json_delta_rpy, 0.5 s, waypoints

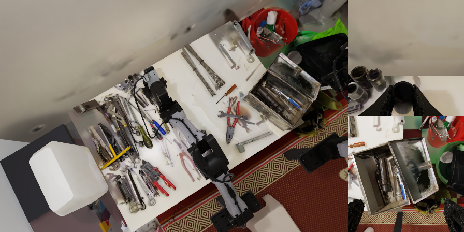R 274 -272 306, 44 1 -90, 0 -100 -1, 94. L 691 240 59, 92 -3 -40, -3 -100 -1, 23. Camera 316 335 1032, 16 -10 -98, -53 -85 0

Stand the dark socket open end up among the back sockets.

{"right": {"position": {"x": -0.1, "y": 0.0, "z": 0.1}}, "left": {"position": {"x": 10.7, "y": -0.6, "z": -45.0}, "rotation": {"roll": 0.0, "pitch": -0.1, "yaw": -0.4}, "grip": 0.00}}
